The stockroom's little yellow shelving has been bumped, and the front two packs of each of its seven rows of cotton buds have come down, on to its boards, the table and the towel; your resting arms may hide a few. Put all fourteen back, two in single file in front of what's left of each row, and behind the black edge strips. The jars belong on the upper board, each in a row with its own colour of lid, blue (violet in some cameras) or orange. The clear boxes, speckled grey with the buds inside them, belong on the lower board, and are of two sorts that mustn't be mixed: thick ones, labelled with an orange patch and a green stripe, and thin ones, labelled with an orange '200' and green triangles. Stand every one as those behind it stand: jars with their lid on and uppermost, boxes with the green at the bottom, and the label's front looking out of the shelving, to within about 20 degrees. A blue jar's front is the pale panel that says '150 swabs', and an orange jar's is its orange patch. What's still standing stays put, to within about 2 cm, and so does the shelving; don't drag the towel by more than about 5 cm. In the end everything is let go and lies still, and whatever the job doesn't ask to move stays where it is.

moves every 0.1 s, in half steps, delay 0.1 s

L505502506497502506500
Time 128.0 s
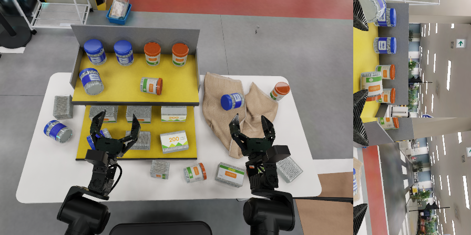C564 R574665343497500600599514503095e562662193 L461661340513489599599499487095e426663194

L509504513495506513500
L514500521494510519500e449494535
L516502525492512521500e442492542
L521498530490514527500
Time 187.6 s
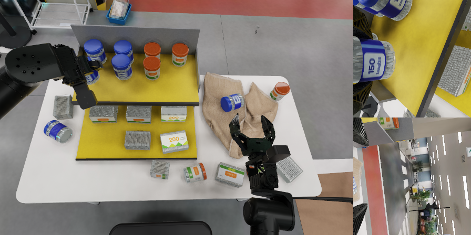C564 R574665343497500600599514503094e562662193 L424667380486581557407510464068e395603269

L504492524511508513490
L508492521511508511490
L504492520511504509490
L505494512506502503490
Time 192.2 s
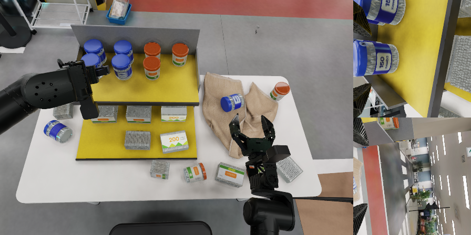C564 R574665343497500600599514503094e562662193 L425665376486569571402501479082e388604262

L471510448502516498507
L465524451502520498505
L453536448500520498500
L455542448500520498506
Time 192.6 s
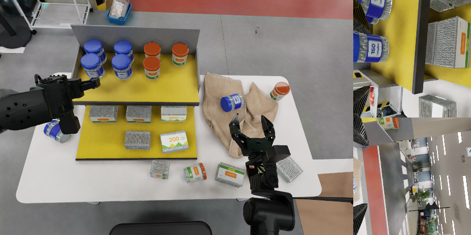C564 R574665343497500600599514503094e562662193 L419668366497568573400503493088e378602249

L455544450500518500505
L455546450500518500500
L455544452500518498500
L453546452500516498500
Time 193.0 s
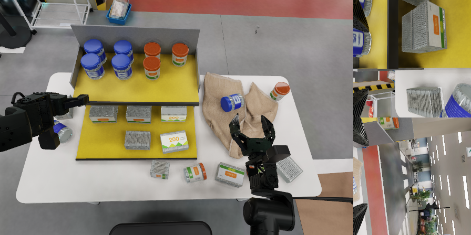C564 R574665343497500600599514503094e562662193 L412676358507568573400504506093e373601239

L456546454500516500500
L457548452498518500500
L453546452500518500500
L450546454500516502500
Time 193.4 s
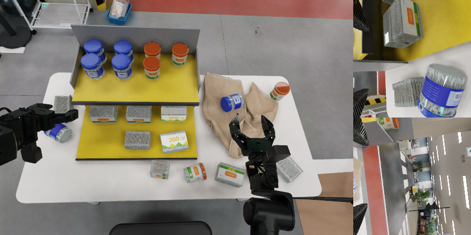C564 R574665343497500600599514503094e562662193 L403685348520567572403504522093e370600230

L451548450498514502500
L453546452500516500500
L453546450500516500500
L455544450500512502500
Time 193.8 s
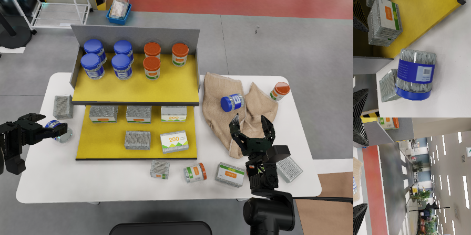C564 R574665343497500600599514503094e562662193 L396692340528566570406504534093e368600225

L462534457500510502500
L469528465500508502500
L474520474500508502500
L484514483
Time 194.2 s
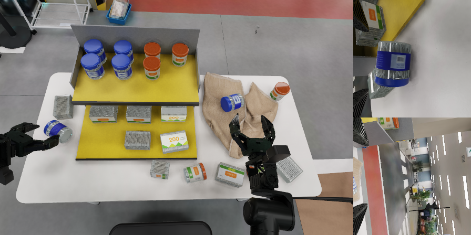C564 R574665343497500600599514503094e562662193 L390699332533566567409503542093e368600222

L485510487500502500500
L489508487
L485510485500502500500
L489508487502504500500
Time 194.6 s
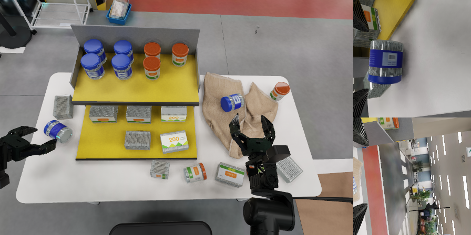C564 R574665343497500600599514503094e562662193 L388701329535566566410503544093e368601221

L487508489
L489508487500502502500
L489506489500504502500
L491504493
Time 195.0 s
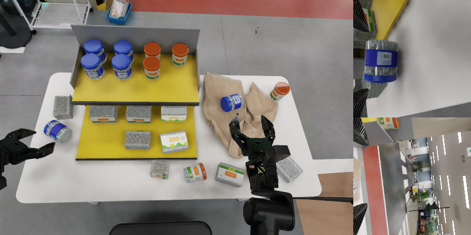C564 R574665343497500600599514503094e562662193 L387702327536566566412502547093e368601221

L492504497
L498500500
hold
hold
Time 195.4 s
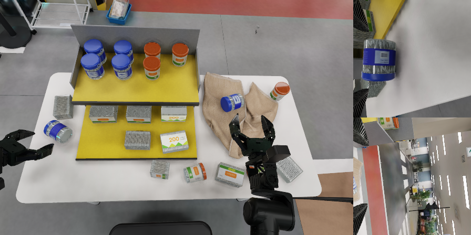C564 R574665343497500600599514503094e562662193 L386703326536566566412502547093e368601221

hold
L503504508494500505500
L507508515489502507500
L517506533489504509500
L520510538489506511500
L516516539493504507500
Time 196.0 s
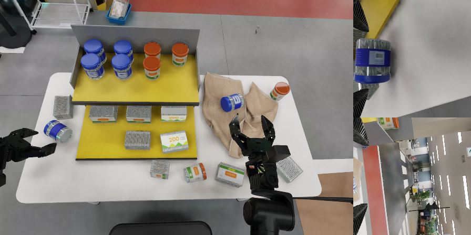C564 R574665343497500600599514503094e562662193 L388706328533574559412501548093e369602224

L513516535
L508520523500500502500
L505518516
L505518512
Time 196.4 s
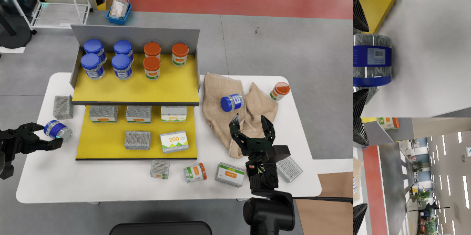C564 R574665343497500600599514503094e562662193 L391710335532576557413500549093e371605231

L503516510
L503514508
L500508504
L502508504
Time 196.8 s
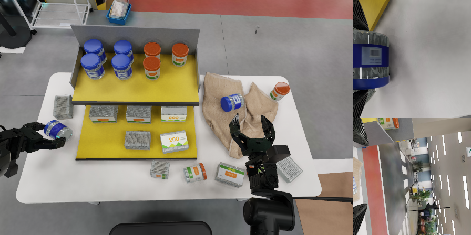C564 R574665343497500600599514503094e562662193 L391713336532576557413500550093e372607234

L503510508
L503508506
L500506502498498500460
L498504502500498500460
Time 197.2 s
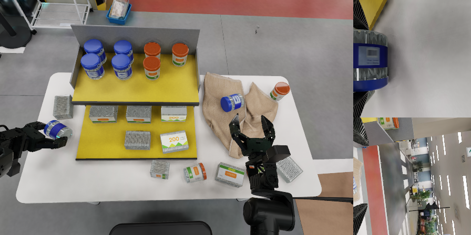C564 R574665343497500600599514503094e562662193 L392714337532576557413500549091e372608235

L500502504500500500460
L498502500500500500460
L498500500500500500460
L500500500500500500460
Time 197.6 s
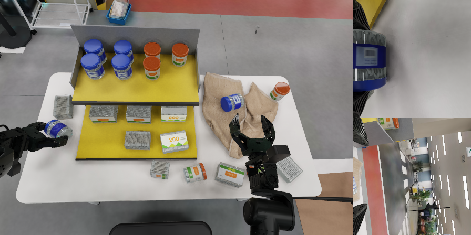C564 R574665343497500600599514503094e562662193 L392714337532576557413500549085e372608235

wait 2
R490498499498494500500 L500480500
R478496498496486502500 L500458500
R470490497494480503500e568488494 L513434505506504497490
R465490495492478503500e586482496 L527422510512510495490
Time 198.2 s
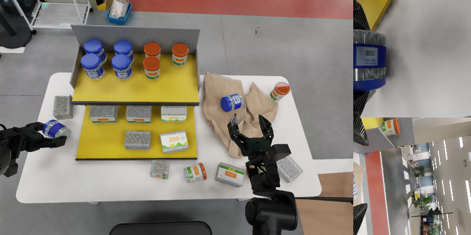C564 R570664343489502599598518510094e566661193 L392708336533576556413500550085e371606232

R471494495494482499500 L525444506510510495490
R467494495494480501500 L533450505512514495490
R457492494492474503500e565482508 L550448501515520493490
R467486495494478501500e569480512 L549450504515518491490
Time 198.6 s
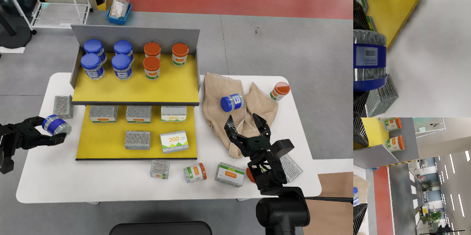C564 R562663342474507596595521525094e578658193 L400698336542570558419499559085e369603229

R463488493494476501500 L548454500515518491490
R453490490492472503500 L554454497517522492490
R463486495494476503500 L550462495513520493490
R465484495494476503500 L550462495513520493490
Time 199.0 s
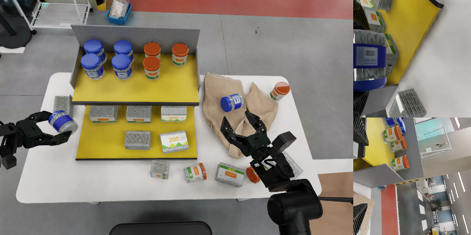C564 R554661340457511590589524540094e588655196 L410690336554561558428497570085e369602227

R459484492492474503500 L556458493517522490490
R467484493494478501500 L550464493515518491490
R463482491494476501500 L549468491513518493490
R457484488492472503500 L559462489517522492490
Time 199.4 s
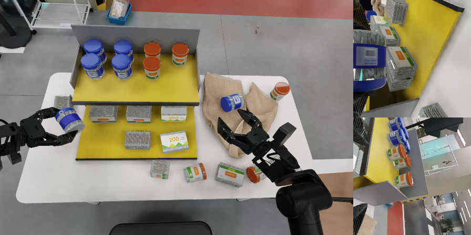C564 R546659338441515580580529553094e594653202 L419682335565551556438492578085e369602227

R467486493494478503500 L553464491515520493490
R465488491492478503500 L553468489515518493490
R457486486490474503500 L557462489517520490490
R465486491492478501500 L549468487515518493490
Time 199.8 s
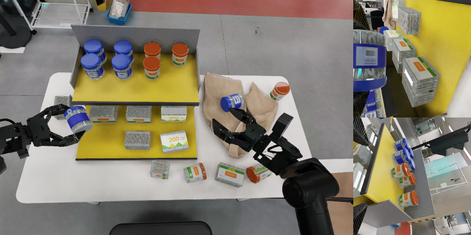C564 R539657336430517569570534563094e599651208 L429675333574542552448486584085e369603228

R465486489492476501500 L549470487515518493490
R458484484490472503500 L555464487517520490490
R467484489492478503500 L549468487515518493490
R465484487492478503500 L547468486517518492490
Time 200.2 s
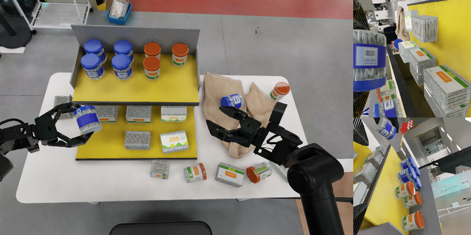C564 R531653333418519554557539572094e603648217 L440669330583532546459479589085e370605230

R458484482490474503500 L555462485519520490490
R464484485492476503500 L551466487517516492490
R466484485492476503500 L549464485517516492490e507520507
R460484482490474503500 L552460481521518490490e509524511
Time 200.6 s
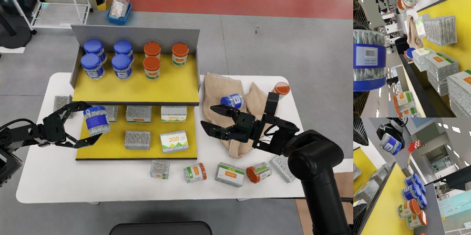C564 R522650328409520536541546579094e604645227 L451662326591521537471468590085e372608234

R464482485492478503500 L549464483517516490490
R464482483492478503500 L547468484517514492490
R460480478490474503500 L554460481521516490490
R464482481492478503500 L549462483519514490490
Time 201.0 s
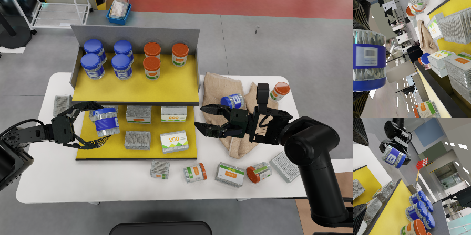C564 R514647324404519518525553581094e604642237 L462655321596511528479458588085e374612237

R464480483492478503500 L548464481519514492490
R460480476488474503500 L552460479521516490490
R462478479490476503500 L550462479519516490490
R462478479492476503500 L548464479519514490490
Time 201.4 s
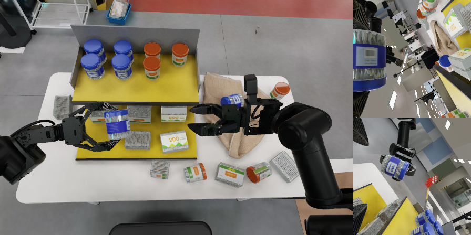C564 R508644320402518502513558581094e602640246 L471649317598503519486448584085e377615241

R458478476490474503500 L550460477521514490490
R462480479490478503500 L548462477519514490490
R466482483492480501500 L543466482517512492490
R470486485492482501500 L537470485517510492490
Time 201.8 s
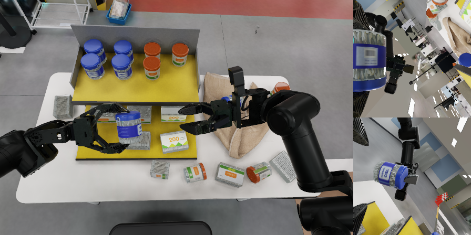C564 R501640315402516485498563577094e598637255 L480643312600496508491438578085e380618245

R472486484494484503500 L531470487515508493490e515520511
R479490488494488501500 L525476490511506493490e513518507
R487494493496494500500 L515484493506504495490
R491494495498494500500 L514486495506504495490
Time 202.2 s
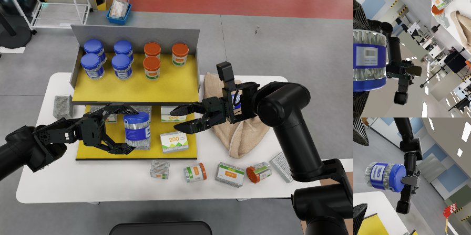C564 R496637312404514474490567574094e594635261 L487639309600491502493432573085e383621248

R491496493498494500500 L512486495506504497490
R489494495498494500500 L514484495506502497490
R489496495498494500500 L512484495506502497490
R489496495498494500500 L512484495506504495490
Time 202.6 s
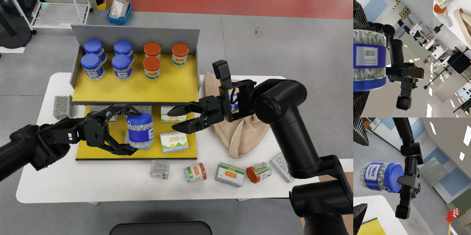C564 R494636311405513471487567573094e593634263 L489638308600490500493430571085e384622248

R489496493496494500500 L512484495506504495490
R491496495 L510488497506502497490
R496498498 L506490501
L502490502
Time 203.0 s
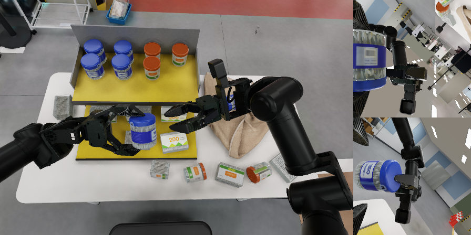C564 R493635310406513468485569571094e591633264 L491636306599489497494428569085e385623250

L500492502
L498492502
L498492502
L500492502
L500494502
hold
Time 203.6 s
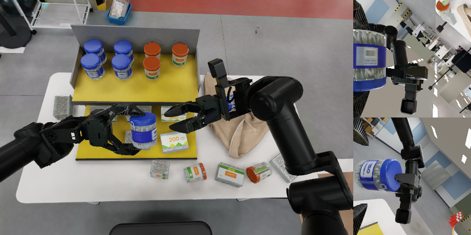C564 R493635310406513468485569571094e591633265 L491635307599488497494427568085e385623250

hold
hold
R487502495500494504500
R477504492501490508500
R463508489501490508500
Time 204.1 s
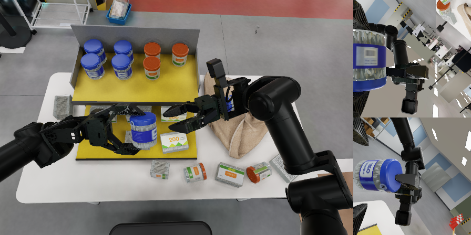C564 R491635309407511465481568571094e590633265 L491635307599488497493427568085e385623250

R459508488501492506500
R473504490500496504500
R477502492
R477502492
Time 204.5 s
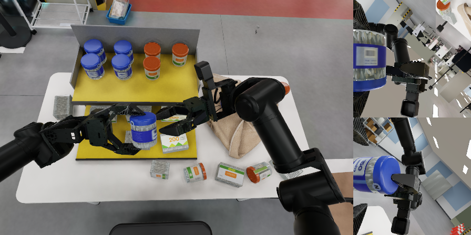C564 R485637307408508462477567570094e585635266 L491635307599488497493427568085e385623250

R477498486
R483500490
R485500491
R485500493
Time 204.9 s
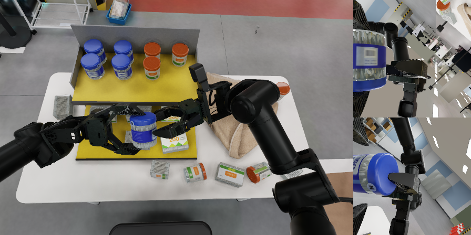C564 R481637305408508461476567570094e584636266 L491635307599488497493427568085e385623250

R487498493
R489500493
R489500493
R492500497500498502460
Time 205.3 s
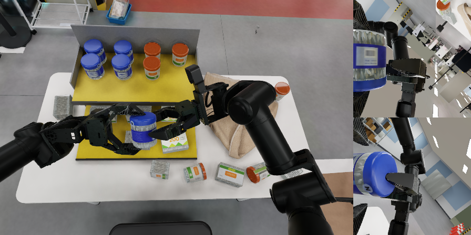C564 R479637304408508461476567570094e582637266 L491635307599488497493427568085e385623250

R496498496500498502460
R498500500502500500460
R500500500502500500460
R500500500502500500460
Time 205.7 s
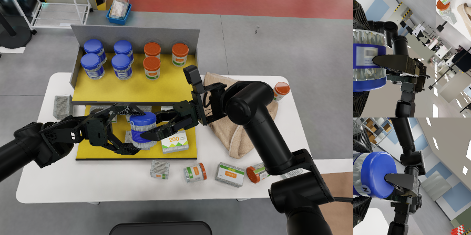C564 R478637304408507460475567569068e582638266 L491635307599488497493427568085e385623250

R500500502502500500460
R500500502502500500460
hold
hold
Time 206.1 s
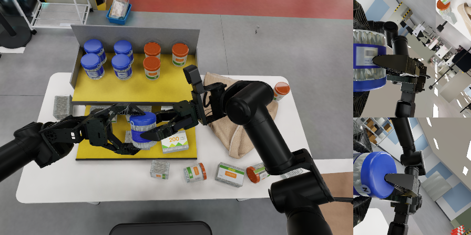C564 R478637304408507460475567570068e582637266 L491635307599488497493427568085e385623250

hold
L500502500500500500514
L500502500500500500511
L500502500500500500510
R500498496 L500502500500500500506
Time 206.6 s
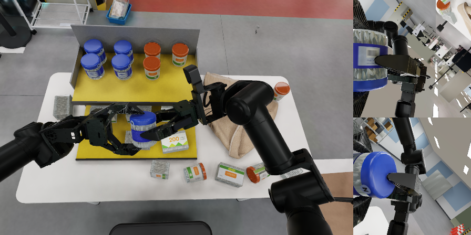C564 R478637304408508461476566571068e582637266 L491635307599488497493427568091e385623250

R500498496
hold
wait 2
L480502500
L460504500
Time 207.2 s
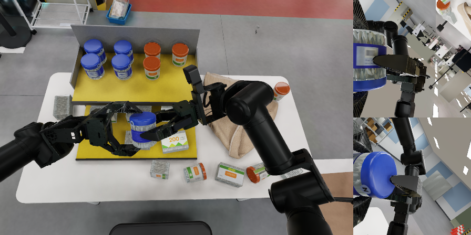C564 R478637304408507461475567570068e582637266 L490635306599487497493427568095e385623249

L440512504
L430516502
L452514502
R497504510502504498490 L454522498503498510500
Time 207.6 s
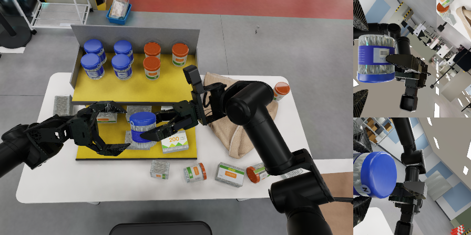C564 R478637304408507461475567570068e582638266 L479636307599487497493427568095e384622248

R494506519504508498490 L443526491507498513500
R490508521506510497490 L431530496509496515500
R485512530510514495490 L439536492514498519500e488500477
R482514540512518495490 L441544489518498524500e485500473
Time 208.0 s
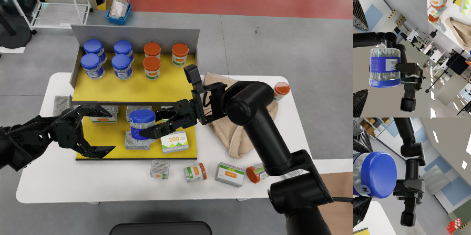C564 R476639308406511466481565573068e581638266 L468641305600497497499423564095e381620245

R485510532510514497490 L455530494514496517500
R482516540512518495490 L455530494516496519500
R475522557517526492490 L453542488520500524500
R481512536512518497490 L462526498514498517500
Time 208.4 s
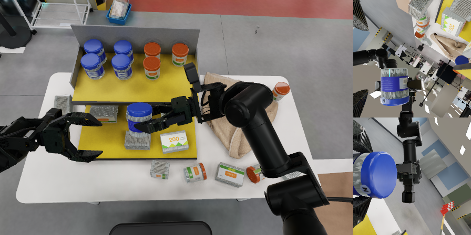C564 R473643316403518481495559581068e579640265 L459650302599513498512416554095e379619241

R479512534510516497490 L470522499511498513500
R475520557515526493490 L465534491514500519500
R479512538512518495490 L472522497511498513500e496512476
R479510536512518495490 L476516498509498511500e498518476
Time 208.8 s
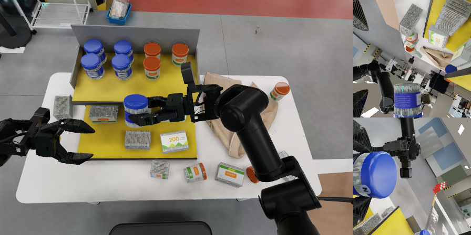C564 R468647326403523498511551585068e576644262 L451656301596526501523414545095e377618238

R477520556517528492490 L477524494509500511500
R479510534512516497490 L482514498507500507500
R479512532510516495490e490506497 L492500501
R477520554515528491490e486508495 L500500500
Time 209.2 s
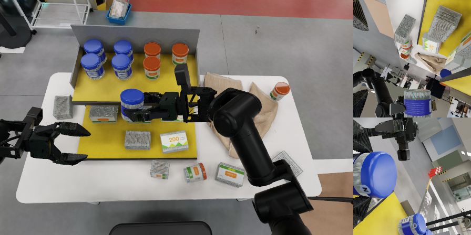C564 R465650336405528516527542587068e572647261 L448659301595531502527413541095e377621235

R471522557517530490490 Le505522487
R469522553517530490490 Le507526487
R469520551517530492490
R468518547517530492490
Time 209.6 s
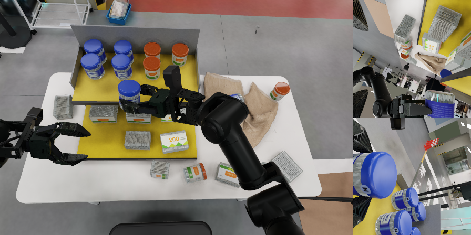C564 R461655349415531542550527582068e567649259 L449659301595530502527413541095e378623234

R470520547515530491490e472506499
R470520547515530491490e474500504 Le509526487
R476520544517528488490 Le511530485
R475516536515524491490
